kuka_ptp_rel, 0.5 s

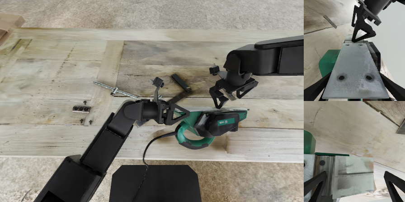R joints -82 45 117 -101 -97 -30 74, 466 -263 114, -30 -15 -94, 44 -90 0, 100. L joints 4 -8 -29 99 69 -15 -59, 413 -75 134, 7 -97 -23, -56 -23 79, 74. Torso joints 40. Base. Camera 217 24 547, 50 0 -87, 0 -100 0

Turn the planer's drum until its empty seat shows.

R: PTP_REL {A1 1.09, A2 0.90, A3 0.90, A4 -0.06, A5 0.15, A6 0.05, A7 0.02}
R: GRIP(99.3)
L: GRIP(65.3)
